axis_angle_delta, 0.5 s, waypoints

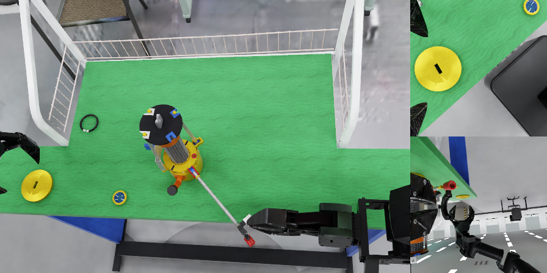R 299 -152 144, 1 99 -10, 11 10 99, 7. L 377 389 50, -17 -20 -97, -77 64 0, 93. Camera 160 -200 874, 38 19 -91, 10 -98 -16

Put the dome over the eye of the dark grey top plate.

right position: -0.1 0.0 0.0; rotation: -0.59 0.68 0.43 0.5; gripper: 0.0
left position: -0.1 -0.3 -1.3; rotation: -0.96 0.26 -0.07 0.6; gripper: 9.4
